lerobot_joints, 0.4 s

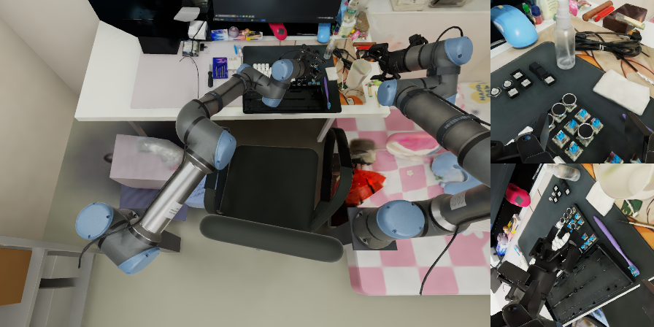R joints -85 -91 -121 -23 114 55, 562 -454 249, 48 45 -75, -51 -56 -66, 88. L joints -128 -168 -31 -17 83 4, 726 -312 63, 55 -60 -58, -73 -68 0, 69. Camera -144 1 1058, 37 1 -93, 0 -100 -1
{"right_j1.pos": -85.3, "right_j2.pos": -91.2, "right_j3.pos": -120.7, "right_j4.pos": -23.4, "right_j5.pos": 114.2, "right_j6.pos": 54.7, "right_grip.pos": 100, "left_j1.pos": -128.2, "left_j2.pos": -168.0, "left_j3.pos": -30.8, "left_j4.pos": -17.0, "left_j5.pos": 83.1, "left_j6.pos": 4.4, "left_grip.pos": 79}

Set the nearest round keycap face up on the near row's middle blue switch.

{"right_j1.pos": -85.3, "right_j2.pos": -91.2, "right_j3.pos": -120.7, "right_j4.pos": -23.4, "right_j5.pos": 114.2, "right_j6.pos": 54.7, "right_grip.pos": 100, "left_j1.pos": -128.0, "left_j2.pos": -163.1, "left_j3.pos": -37.7, "left_j4.pos": -14.7, "left_j5.pos": 82.5, "left_j6.pos": 4.3, "left_grip.pos": 100}
